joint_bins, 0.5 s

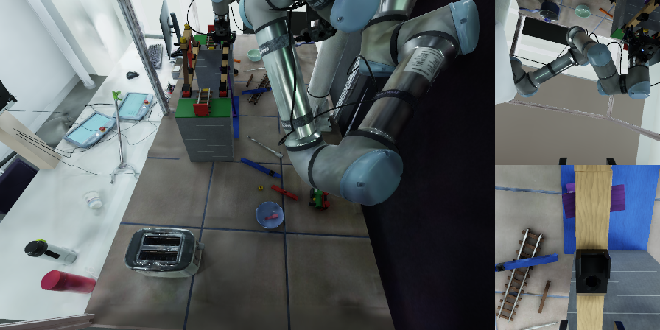R joints 49 -15 87 -145 107 -49, 560 -100 417, 2 -35 -94, 100 6 0, 44. L joints -120 -128 -117 -225 -139 45, 275 389 838, 18 -98 -13, 96 20 -19, 38. Camera 384 1118 1019, 2 -57 -82, -100 -5 1

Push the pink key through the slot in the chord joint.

128 128 128 128 128 128 128 158 174 140 187 109 103 112
